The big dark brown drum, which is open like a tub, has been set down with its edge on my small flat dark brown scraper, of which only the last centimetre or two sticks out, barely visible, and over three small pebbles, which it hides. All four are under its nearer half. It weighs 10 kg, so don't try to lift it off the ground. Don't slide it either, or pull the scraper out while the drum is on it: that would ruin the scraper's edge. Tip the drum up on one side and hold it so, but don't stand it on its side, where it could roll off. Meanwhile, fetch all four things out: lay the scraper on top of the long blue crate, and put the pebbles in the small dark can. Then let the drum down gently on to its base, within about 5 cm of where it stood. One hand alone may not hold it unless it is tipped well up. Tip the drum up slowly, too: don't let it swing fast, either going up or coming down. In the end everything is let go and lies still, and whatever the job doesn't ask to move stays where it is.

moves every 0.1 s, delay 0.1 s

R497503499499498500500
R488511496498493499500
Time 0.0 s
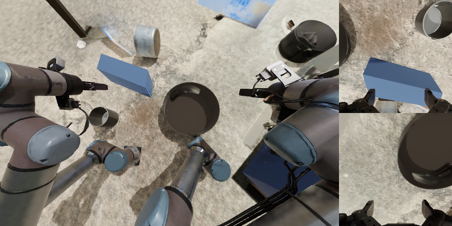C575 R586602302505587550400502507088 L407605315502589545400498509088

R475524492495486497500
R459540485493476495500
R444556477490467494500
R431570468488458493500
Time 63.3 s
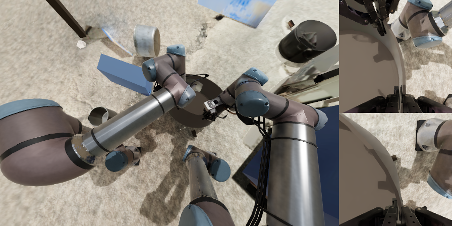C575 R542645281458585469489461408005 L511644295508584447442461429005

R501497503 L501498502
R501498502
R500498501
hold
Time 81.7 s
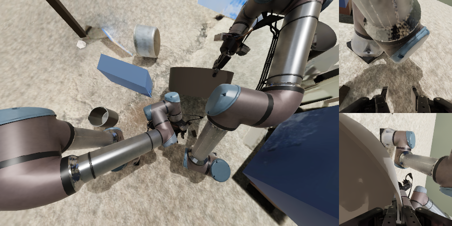C575 R551611329454546424499414448006 L510671247515572432417472452045

R500503502 L494513483499504500500
R500504502 L497506492
R500504502 L499503496
R500504502 L500502498
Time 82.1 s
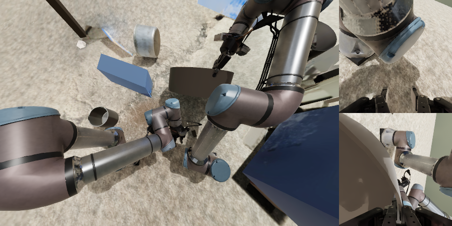C575 R551611329454546424499414448006 L508675241512571430414472457045

R500503502
R500503502
R500503502
R500503502
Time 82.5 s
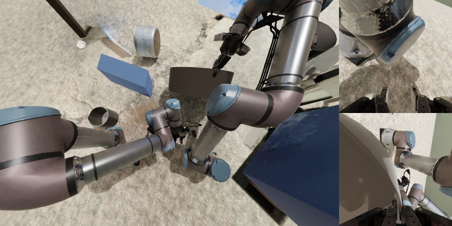C575 R551611329454546424499414448006 L508676240511571430414471457045

R500504502
R500504502
R500504502 L509503504500500498500
R500503502 L532515514501501493500
R500503502 L562532527503503487500
R500503502 L590553538505505481500
R500503502 L605570545507506477500
R500504502 L584559536506505481500
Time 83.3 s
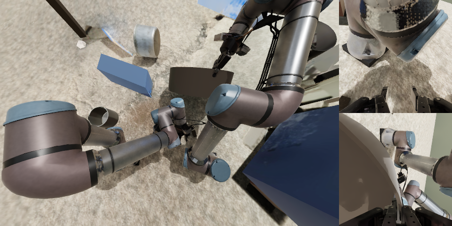C575 R551611329454546424499414448006 L521682246516571431411480458045

R500504502 L577562533506504482500
R500504502 L558551525505503486500
R500503502 L540537518503502490500
R500503502 L525524511502502493500
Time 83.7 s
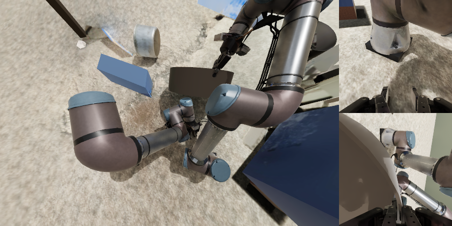C575 R551611329454546424499414448006 L540697254524571434408495461045

R500503502 L514513506501501496500
R500504502 L507506503
R500503502 L504503502
R500504502 L502501501
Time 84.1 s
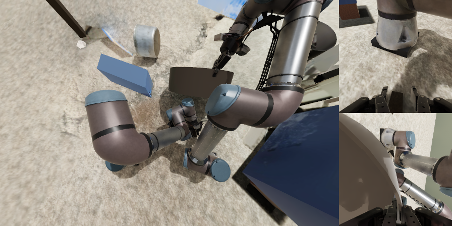C575 R551611329454546424499414448006 L545701256527571435407500462045

R500504502
R500503502
R500503502
R500503502
R500503502 L499500500
R500504502 L500501499500500498500
R500504502 L500502499501501498500
R500504502 L500503499501501497500
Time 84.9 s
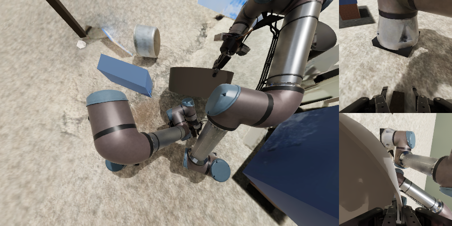C575 R551611329454546424499414448006 L545702256527571435407501462045

R500504502 L500505499501501497500
R500503502 L500505499501501496500
R500503502 L500505498501501496500
R500503502 L500505498501500497500
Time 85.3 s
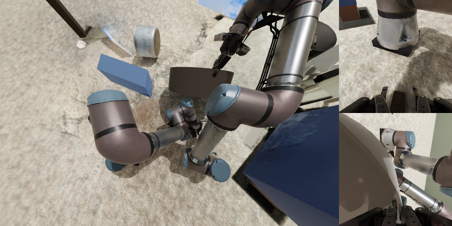C575 R551611329454546424499414448006 L545702256529571435407504463045

R500504502 L499505498501500497500
R500504502 L499505499501500497500
R500504502 L500505498500500497500
R500503502 L500505498500501497500
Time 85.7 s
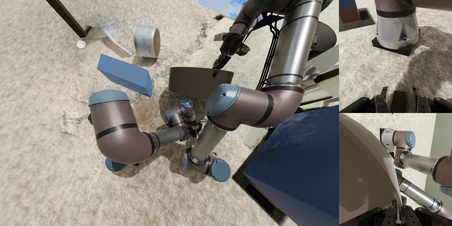C575 R551611329454546424499414448006 L545703256531570436407507463045

R500503502 L500505498500501497500
R500503502 L500505499501501496500
R500504502 L500505499501501496500
R500504502 L500504499501500497500
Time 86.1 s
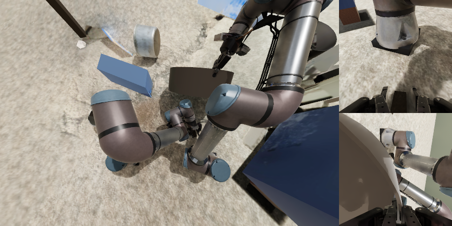C575 R551611329454546424499414448006 L546704256533570436407510464045

R500504502 L499504499
R500504502 L499504499
R500503502 L499504499
R500503502 L499504499
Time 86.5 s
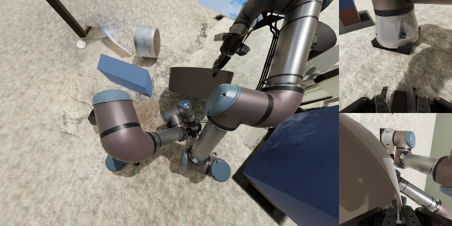C575 R551611329454546424499414448006 L546705256534569437408512464045

R500503502 L499504499
R500504502 L499504499
R500504502 L499504499
R500504502 L499504499
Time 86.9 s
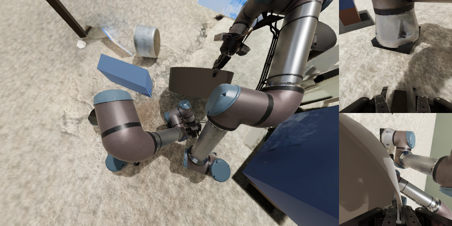C575 R551611329454546424499414448006 L546705256534569437408513464045

R500503502 L499505499
R500503502 L499505499
R500503502 L499505499
R500503502 L499504499
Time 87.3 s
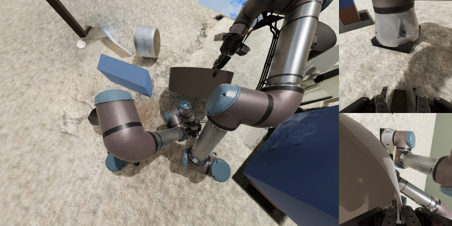C575 R551611329454546424499414448006 L546706256534569437408513464045

R500504502 L499504499
R500504502 L499504499
R500504502 L499504499
R500503502 L499504499
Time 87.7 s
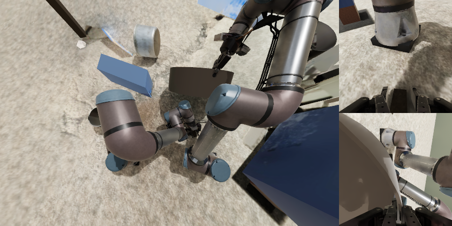C575 R551611329454546424499414448006 L546707256534569437408513464045

R500503502 L499504499
R500504502 L499504499
R500503502 L499504499
R500504502 L499505499
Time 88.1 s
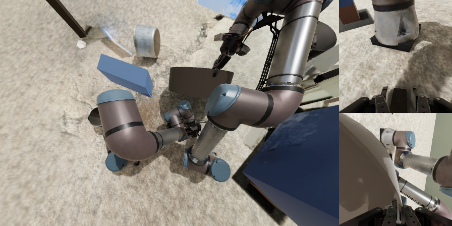C575 R551611329454546424499414448006 L546707255534569437408513464045

R500503502 L500500500
R500504502
R500504502 L500499500
R500504502 L499498501
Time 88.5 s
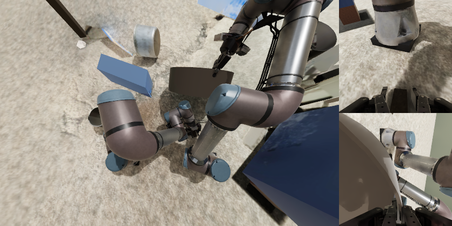C575 R551611329454546424499414448006 L546707255534569436408513464045

R500503502 L500497501
R500503502 L500496501
R500503502 L501496500
R500503502 L501497500
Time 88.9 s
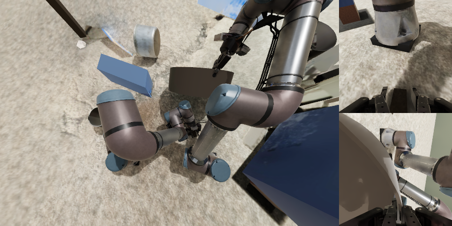C575 R551611329454546424499414448006 L546707256534569436408512464045

R500504502 L500498500
R500504502
R500504502
R500503502
R500503502
R500503502
R500504502
R500504502
R500504502
R500503502 L499502500
R500503502 L497503500
R500503502 L498503500
R500503502 L498503501
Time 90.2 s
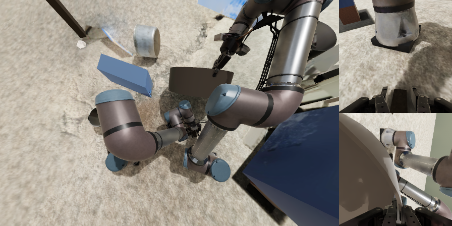C575 R551611329454546424499414448006 L546706256534569437408512464045

R500503502 L499502501500500499460
R500504502 L499502501500500499460
R500504502 L499502501500500499460
R500504502
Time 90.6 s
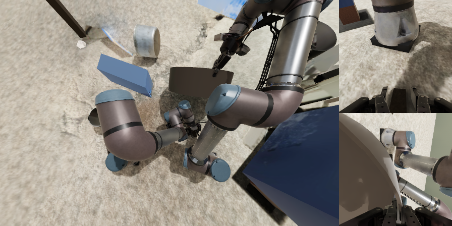C575 R551611329454546424499414448006 L545707256534569437408513464030

R500503502 L500502500500500500470
R500504502 L500502500500500500473
R500504502 L500502500500500500473
R500504502 L500502500500500500473
